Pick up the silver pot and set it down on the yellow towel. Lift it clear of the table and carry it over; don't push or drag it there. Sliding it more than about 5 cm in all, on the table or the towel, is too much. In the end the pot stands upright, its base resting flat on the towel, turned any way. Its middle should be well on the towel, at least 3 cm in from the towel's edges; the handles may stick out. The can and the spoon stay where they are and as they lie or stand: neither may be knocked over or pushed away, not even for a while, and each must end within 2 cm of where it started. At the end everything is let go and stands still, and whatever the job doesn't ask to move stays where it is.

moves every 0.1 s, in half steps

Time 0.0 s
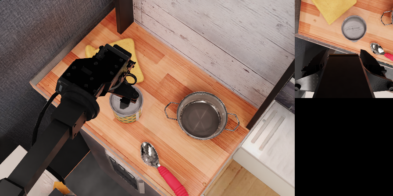C569 R482651308490599510408487536056

R524508495498516498500
R544516485495532497500
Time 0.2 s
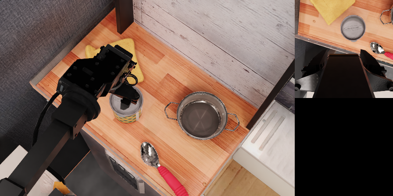C569 R483651307490599510410487542056

R561522480493534497493
R573524478493530497493
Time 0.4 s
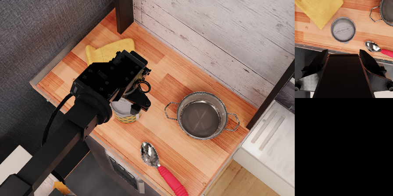C569 R489653306491599509415487552052

R575526475493530497500
R577526477493530497495
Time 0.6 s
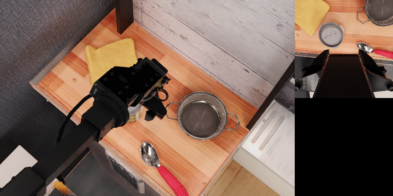C569 R496656304492599509421488560049

R575526477493528497500
R575526477493528497500
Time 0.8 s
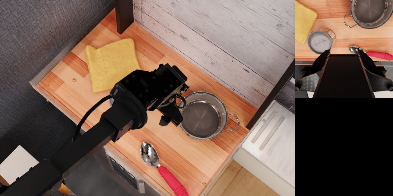C569 R503658303493599508427490567046

R546516483495518497500
R546520483495518497500
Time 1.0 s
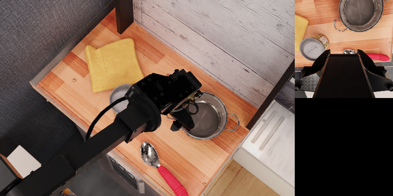C569 R508660302494600507432490572045

R558526483495522497500
R571532476493528497500
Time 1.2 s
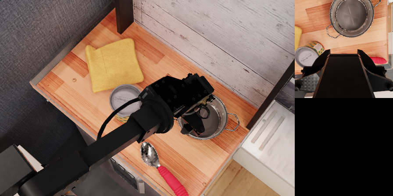C569 R514662301495600507438492578045

R545520481494518499500
R540524484494518499494
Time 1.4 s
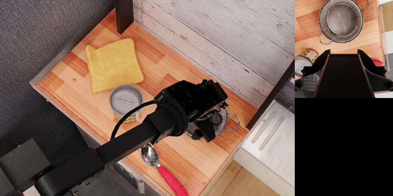C569 R518664300495600506444493582044

R546528485495522497494
R546532483493522497500
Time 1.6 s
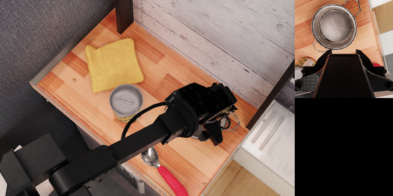C569 R522667299497600505450494587040

R530520484495514497500
R518522488496514499500
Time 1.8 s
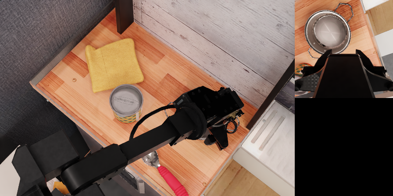C569 R525669298497600504455495589040

R515524491495520497500
R513526491493518497500
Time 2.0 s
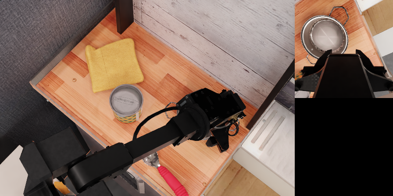C569 R526672298498600504463496593040

R509520492496512499500
R507518493496508499500
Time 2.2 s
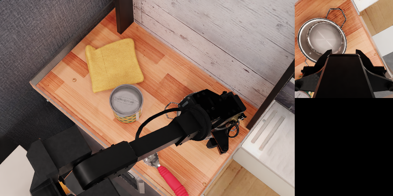C569 R527674298498600503467497594040

R505516493496506499500
R503516493498504498500
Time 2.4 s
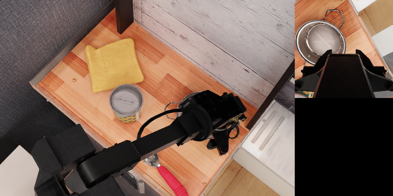C569 R528675298499600502469497595040

R501516494498504498500
R499514494496506499500
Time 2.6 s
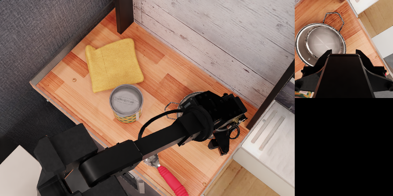C569 R528676298500600503471497596040

R499510494
R499506494
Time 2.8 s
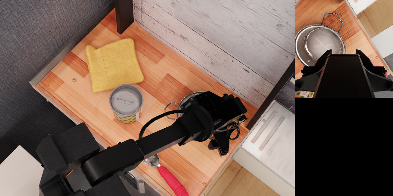C569 R528676298500600502472498596040

R497504494
R497502494
R497502494
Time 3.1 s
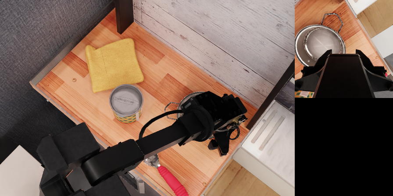C569 R528676298500600502472498596040

R497502494
R497502496
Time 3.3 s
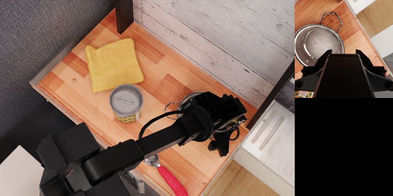C569 R528677298500600501472499596040

hold
hold
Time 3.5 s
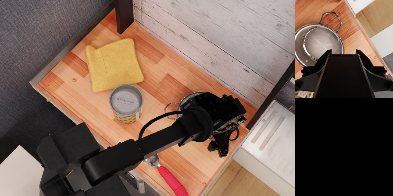C569 R528677297500600501472499596040

hold
R500512500
R501524504
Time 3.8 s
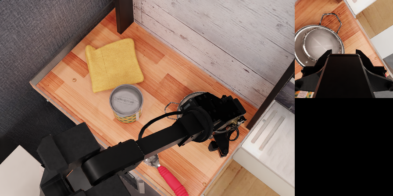C569 R529678298501600502472499596040

R500534502
R498538500
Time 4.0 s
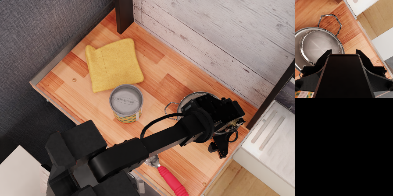C569 R529681298501600502472499596040

R498532498
R498526500
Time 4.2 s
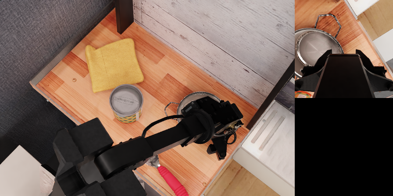C569 R529684298501600501472499596040

R496516501500498502460
R498506498500498502460
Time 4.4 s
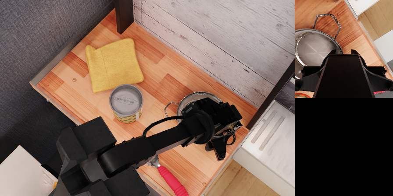C569 R529685298501600501472499596017

R500502500500500502475
R498502500500500502490
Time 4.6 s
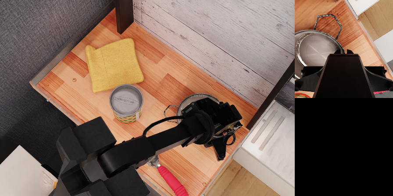C569 R529685298501600501472499596010

R498502500500498502490
R498502500500498502490
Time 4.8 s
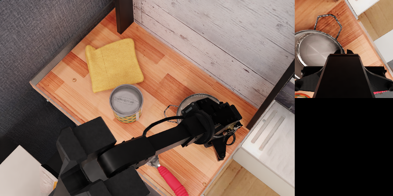C569 R529685298501600501472499596010

R503484504
R507466507
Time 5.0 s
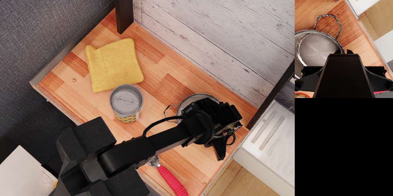C569 R528685297499600500472499596010

R507442505
R507426505
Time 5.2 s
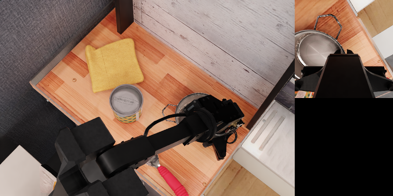C569 R528681297496600499471500596010

R509442506503502493491
R509470506503502493491
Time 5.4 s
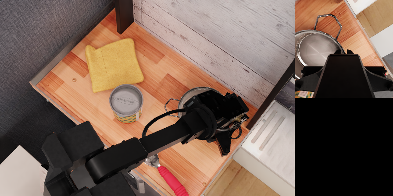C569 R529677298498600500472499596010

R504488501
R504490501
